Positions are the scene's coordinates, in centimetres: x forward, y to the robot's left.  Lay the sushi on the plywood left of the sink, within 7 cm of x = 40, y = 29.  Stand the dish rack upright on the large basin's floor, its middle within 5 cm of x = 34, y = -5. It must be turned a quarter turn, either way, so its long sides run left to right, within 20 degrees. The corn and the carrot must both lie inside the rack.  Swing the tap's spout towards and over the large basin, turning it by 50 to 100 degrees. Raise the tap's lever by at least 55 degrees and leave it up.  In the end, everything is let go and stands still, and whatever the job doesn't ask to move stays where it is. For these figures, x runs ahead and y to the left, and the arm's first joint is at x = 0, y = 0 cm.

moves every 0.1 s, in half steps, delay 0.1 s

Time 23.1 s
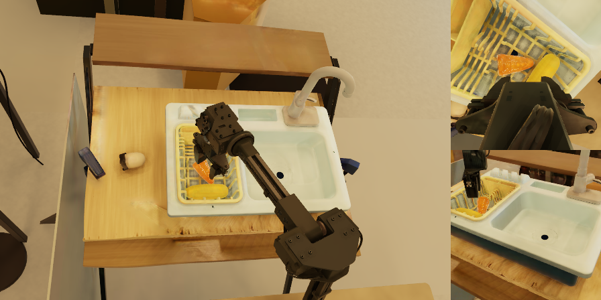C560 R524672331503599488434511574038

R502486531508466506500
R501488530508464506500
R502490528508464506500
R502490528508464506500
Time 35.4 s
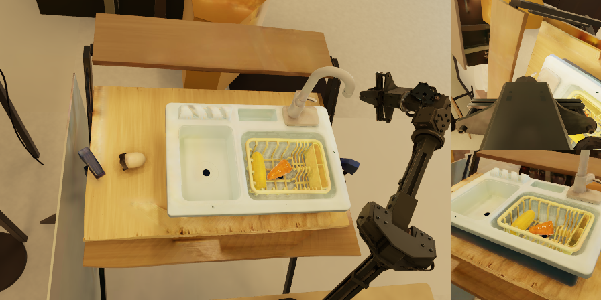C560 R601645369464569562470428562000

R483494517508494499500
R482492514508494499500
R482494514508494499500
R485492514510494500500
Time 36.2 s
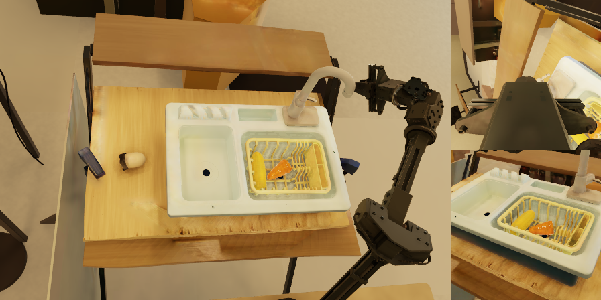C560 R597645373461564566469423556000

R496494502
R495494504
R496494502
R497496500
hold
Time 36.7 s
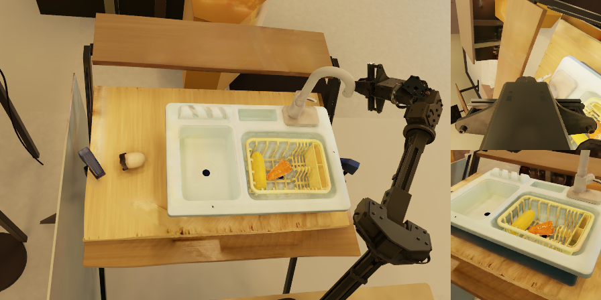C560 R596644374461564566468423555000

hold
R485498477500508500500
R470498452499518502500
R456494437497524500500
R452482436501528498500
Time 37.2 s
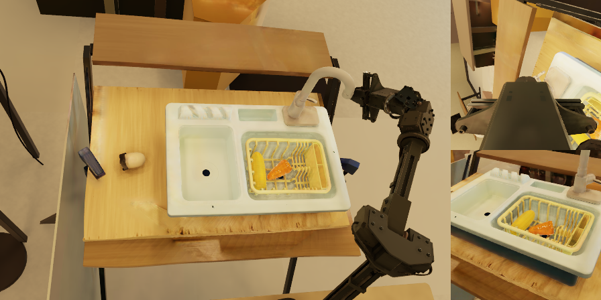C560 R595647369467564569474423559000

R461480462501514498500
R454484472501510498500
R451494475500518500500
R451496472500516500500
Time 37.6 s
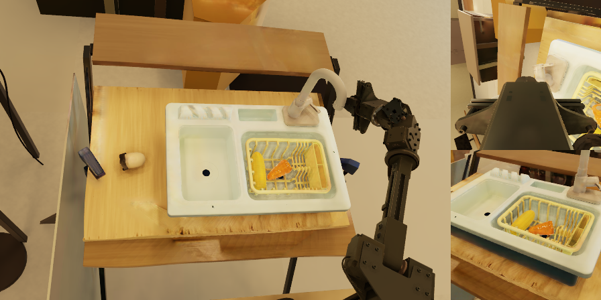C560 R589645362479564574482423561000

R463494483
R465494490500504500500
R471496492500510500500
R470496491500508500500
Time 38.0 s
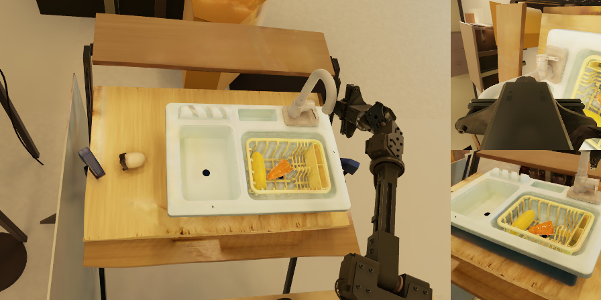C560 R583645359486564576488423562000

R470498494500504500500
R473498493500504500500
R476498493500504500500
R476498493500504500500
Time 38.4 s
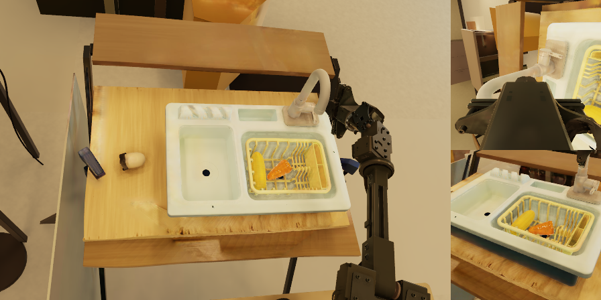C560 R579645359490563577491423563000

R480500493500504500500
R485498494
R489498495
R493498495
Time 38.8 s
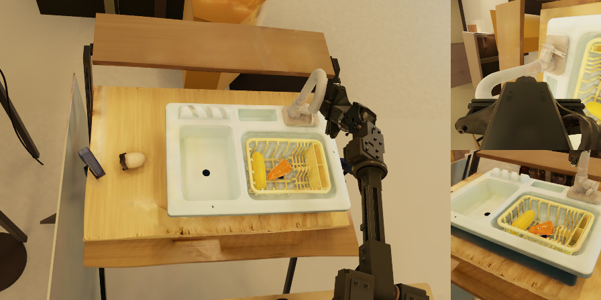C560 R577645358492563577492423563000

R493498495
R493498495
R495498497
R497500498
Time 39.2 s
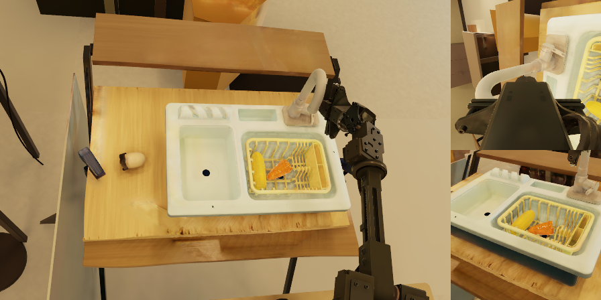C560 R577644358492563577492423563000

hold
hold
hold
R517524500499504502540
R537548499499508502540
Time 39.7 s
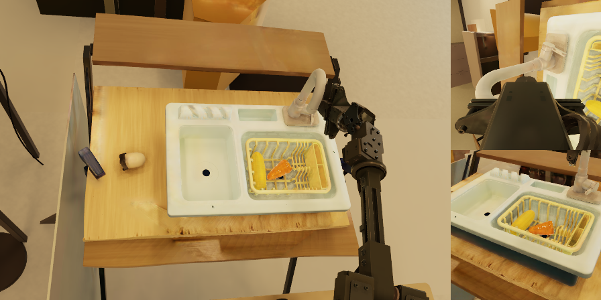C560 R576645358491563577492422563005

R534538500499506502540
R521544505499506502525
R514558512500506500512
R506564512
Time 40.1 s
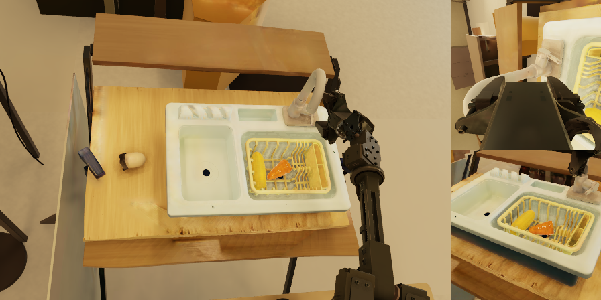C560 R579650358493561579494421560053

R507542507497502500500
R508536506499504502500
R508534506
R505538506
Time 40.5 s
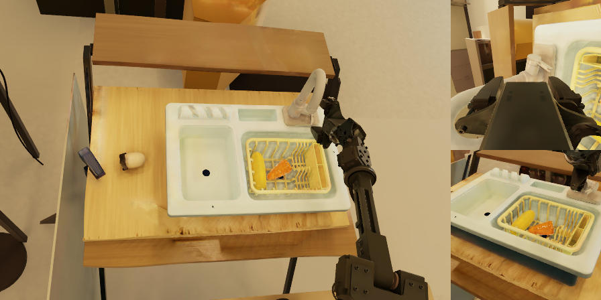C560 R580657360495560580496420560055

R508532506
R508528506497504500500
R507526505
R505526503
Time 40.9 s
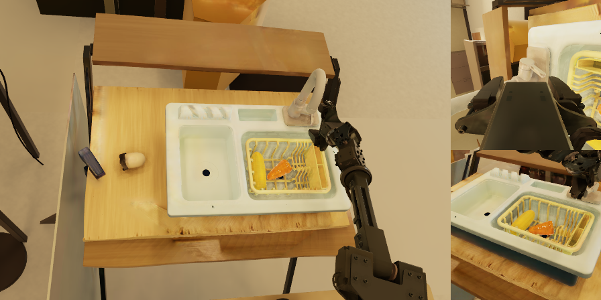C560 R580661361496560580497420560055

R505526503
R505524503500502500500
R506516502
R506512499
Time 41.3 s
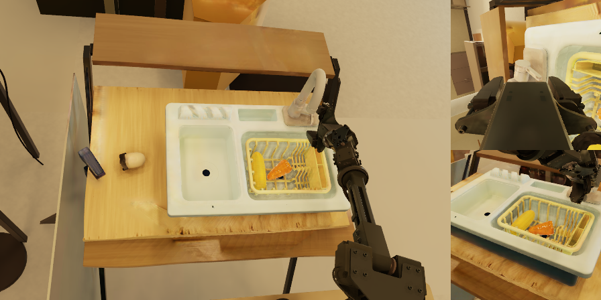C560 R580664362496560580497420560055

R504510501
R506510499
R504510501
R504508501
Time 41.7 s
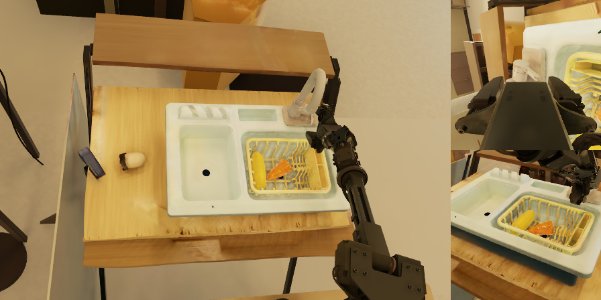C560 R580665361496560580497420560055

R504504501
R504502501
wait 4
R503498520
R505496538
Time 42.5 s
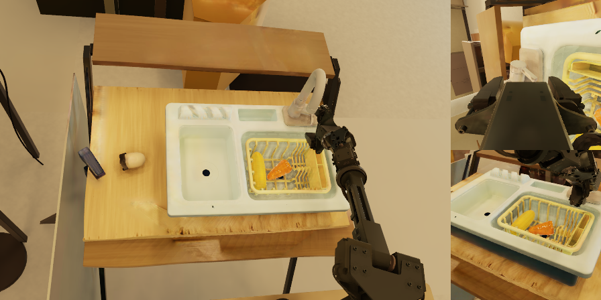C560 R580666362496561579497420560055

R505490538
R505482528
R502468521
R502452518
